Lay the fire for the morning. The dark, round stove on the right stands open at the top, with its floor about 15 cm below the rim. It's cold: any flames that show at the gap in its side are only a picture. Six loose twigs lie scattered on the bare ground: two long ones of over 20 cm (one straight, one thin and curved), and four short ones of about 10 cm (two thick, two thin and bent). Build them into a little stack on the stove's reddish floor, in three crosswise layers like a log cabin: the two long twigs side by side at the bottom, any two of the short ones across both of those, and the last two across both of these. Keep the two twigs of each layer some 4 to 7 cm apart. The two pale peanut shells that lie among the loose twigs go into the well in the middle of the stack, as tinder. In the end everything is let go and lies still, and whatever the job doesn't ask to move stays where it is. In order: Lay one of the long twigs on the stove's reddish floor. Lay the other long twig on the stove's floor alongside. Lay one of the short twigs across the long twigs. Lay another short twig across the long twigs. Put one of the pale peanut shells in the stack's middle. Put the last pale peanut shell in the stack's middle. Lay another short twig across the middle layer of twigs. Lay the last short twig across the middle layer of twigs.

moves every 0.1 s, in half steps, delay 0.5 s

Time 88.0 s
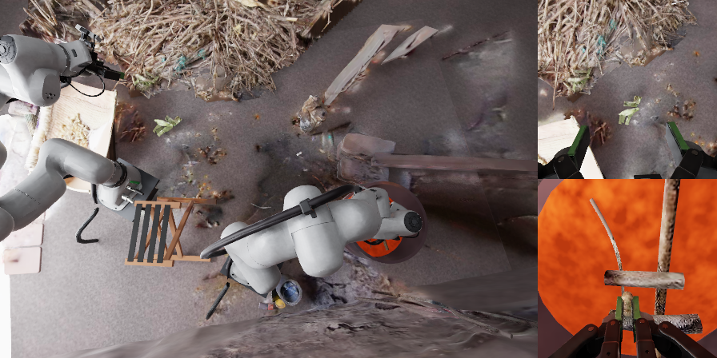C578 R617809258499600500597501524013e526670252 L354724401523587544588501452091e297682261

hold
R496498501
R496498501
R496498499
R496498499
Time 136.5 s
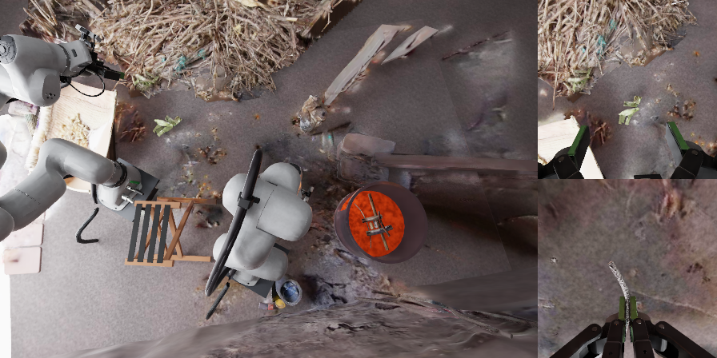C578 R526824301500600492453493412007e496662259 L354724401523587544588501452091e297682261

R607338431491568488493
R612346425491564486493
R619360420489556488493
R627370416490550490493
R640394411490538492493
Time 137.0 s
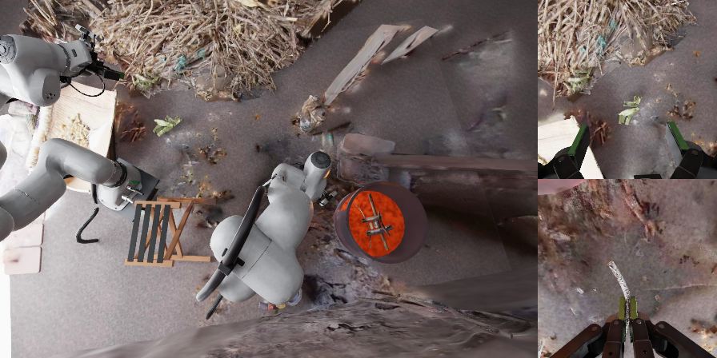C578 R545794296500599487421492439007e491655233 L354724401523587544588501452091e297682261

R650414409492526494493
R657458405493514497493
R663498406492504500493
R658552409490500502493
R654594420490498502493
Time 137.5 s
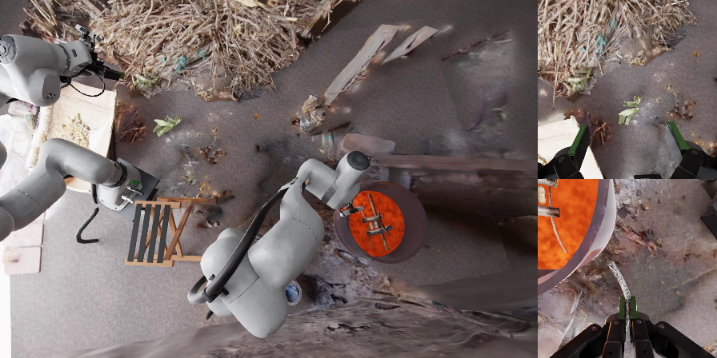C578 R569768283501599484404496471007e487655223 L354724401523587544588501452091e297682261

R635634435493496504493
R619656446493496504493
R590660461493496504493
R568654472495496503493
R544628486496496501493
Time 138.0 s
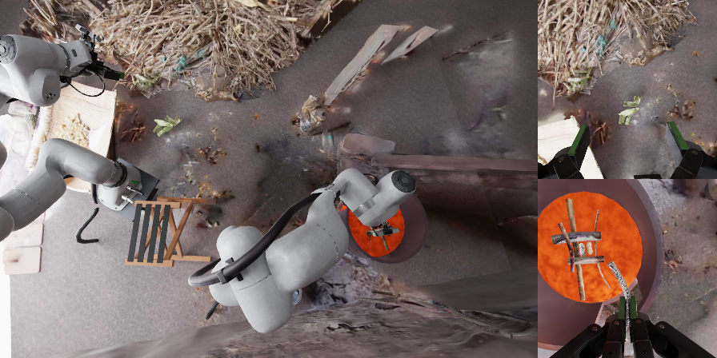C578 R599769264502599483402499479007e497657232 L354724401523587544588501452091e297682261

R527602494
R518572500
R513552503
R511534502
R508526500
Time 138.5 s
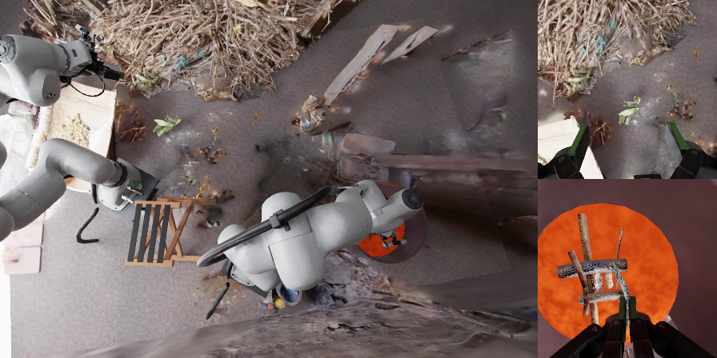C578 R611797258501598480402497479007e515663248 L354724401523587544588501452091e297682261

R508514500
R508506500
R508502500
R506500501
R506500501
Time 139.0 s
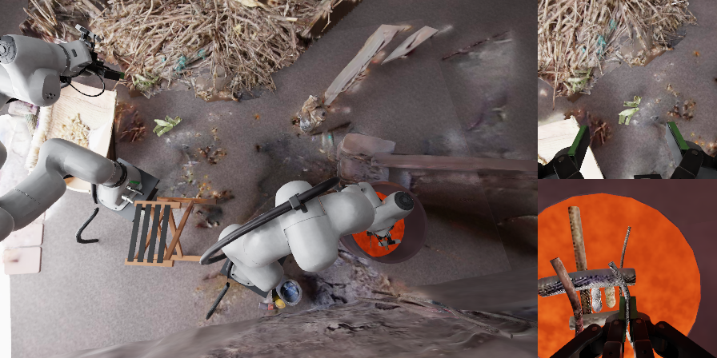C578 R612807258502598480402497478007e521668255 L354724401523587544588501452091e297682261

R504500501
hold
hold
hold
hold
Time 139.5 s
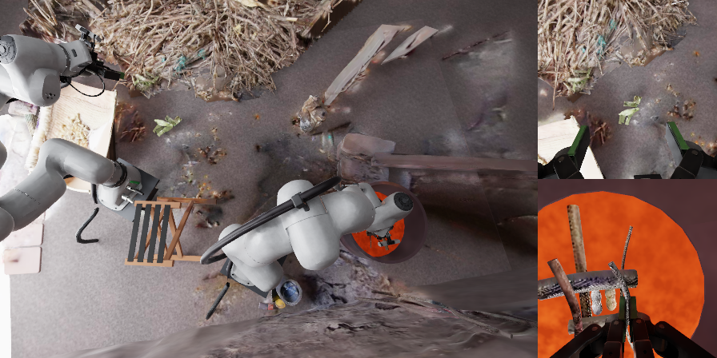C578 R613808258502598480403497477007e522669255 L354724401523587544588501452091e297682261

hold
hold
hold
R500498500498500502518
R500498500498500502518
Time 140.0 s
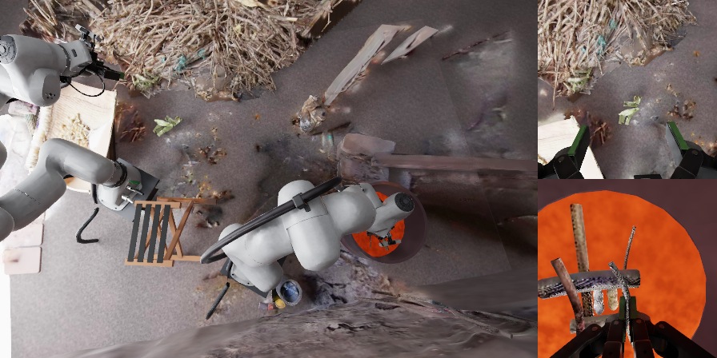C578 R613808258502598480403497477007e522669255 L354724401523587544588501452091e297682261

R500498498498500502517
R498498498498500502514
R496478499500500502505
R498458498
R502410500
R503368497506500501500
R521330495520500499500
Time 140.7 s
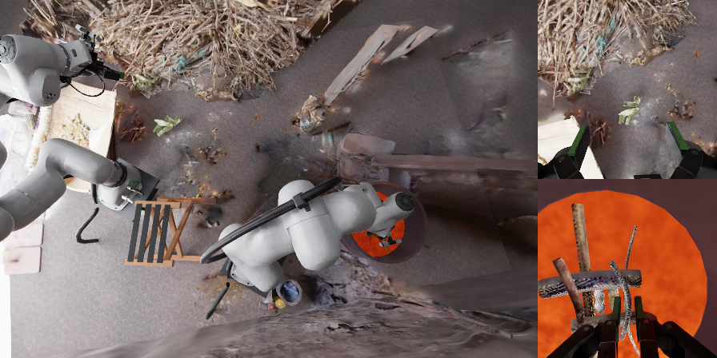C578 R613808258502598480403497477025e522669255 L354724401523587544588501452091e297682261

R534310494535500500500
R531324493535500502540
R524346490529500502540
R511392495516498500540
R500428502508498500540
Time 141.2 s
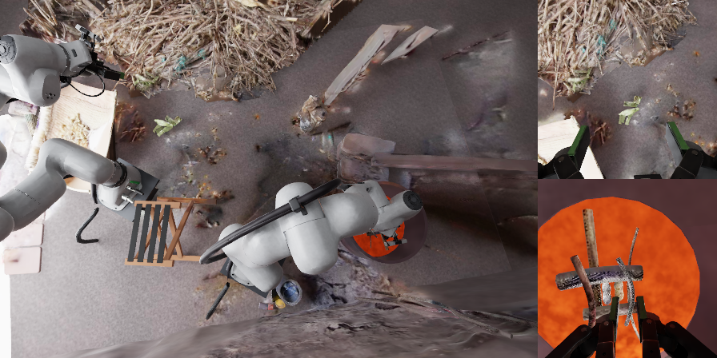C578 R617791259500599485403497477025e518665250 L354724401523587544588501452091e297682261

R495464503502500502532
R492486502500500502523
R492496502500500502513
R492498502
R494498501
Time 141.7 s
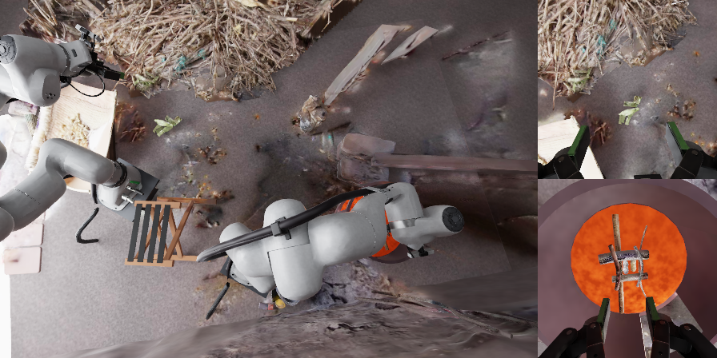C578 R623767257501600500403500476057e512660241 L354724401523587544588501452091e297682261

R494498501
R494496501
R496496501
R496496501
R496496501
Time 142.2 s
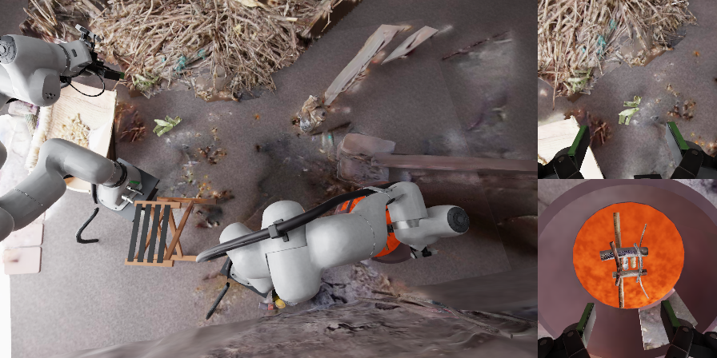C578 R622766258499600500403499476080e511660240 L354724401523587544588501452091e297682261

R498496498
hold
hold
hold
hold
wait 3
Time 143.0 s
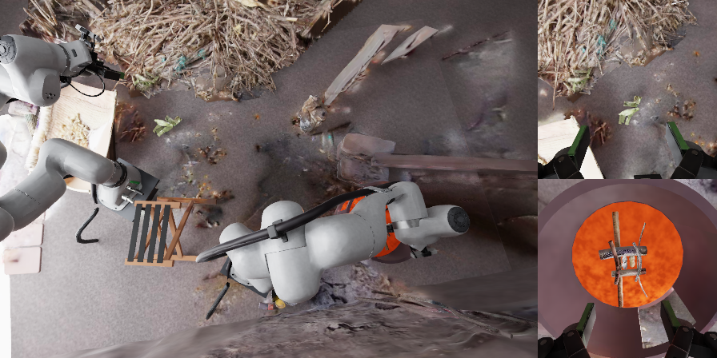C578 R622765258500600500403500476080e510659240 L354724401523587544588501452091e297682261

hold
hold
hold
hold
hold
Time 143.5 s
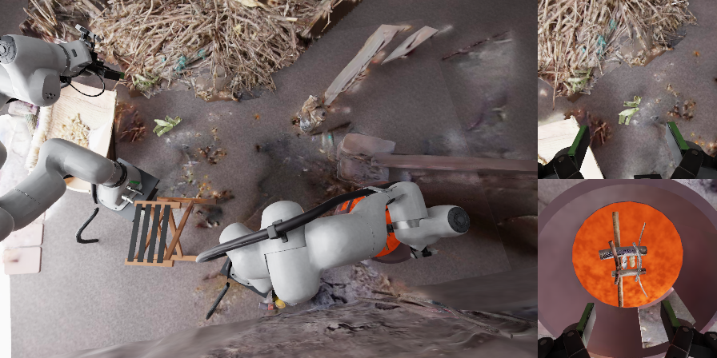C578 R622765258500600500403500476080e510659240 L354724401523587544588501452091e297682261

hold
hold
hold
hold
hold
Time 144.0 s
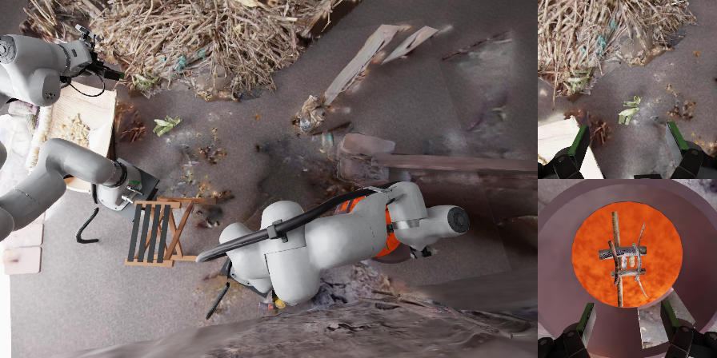C578 R622765258499600500403499476080e510659240 L354724401523587544588501452091e297682261

hold
hold
hold
hold
hold
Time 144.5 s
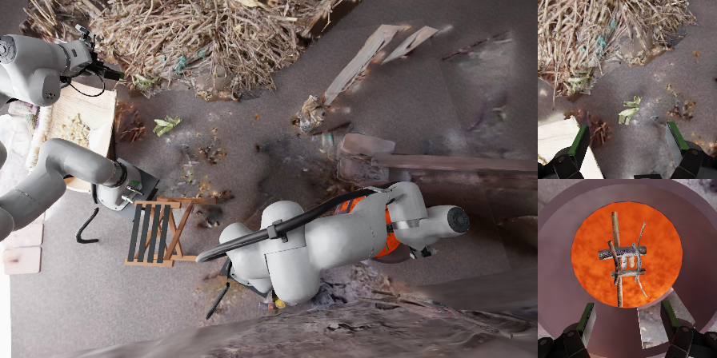C578 R622765258499600500403499476080e510659240 L354724401523587544588501452091e297682261

done
